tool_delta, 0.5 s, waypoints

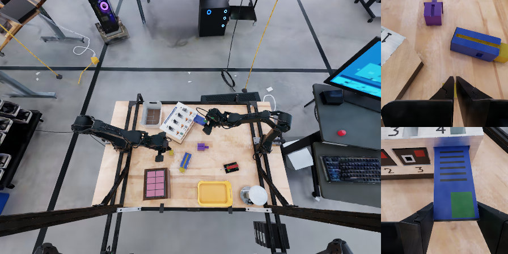R 108 981 464, -54 78 32, 51 0 86, 44. L -126 960 270, 66 75 -1, -2 0 -100, 0. Camera 1054, 0 91 40, 100 0 0

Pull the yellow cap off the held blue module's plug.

R511500508500500500485 L500500500500500500500
